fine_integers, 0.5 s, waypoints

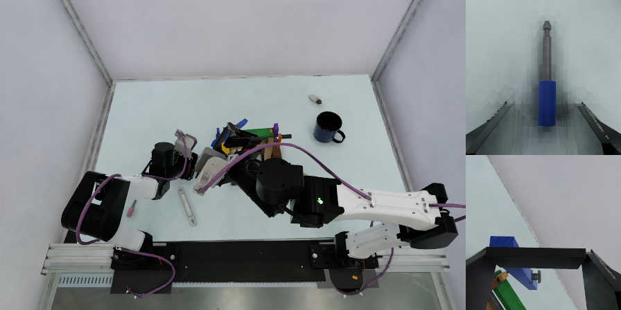R 162 43 431, 76 65 0, 45 -52 73, 56. L 322 182 23, 72 -41 -57, -50 -87 0, 38. Camera -185 7 961, 50 2 -87, 0 -100 -3
16250,4285,43057,15630,15059,21664,5555,32233,18216,2329,25003,-6689,13180,3815

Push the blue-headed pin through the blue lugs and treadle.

16250,4286,43043,15602,15068,21659,1524,32321,18099,1716,24952,-6747,13156,3289
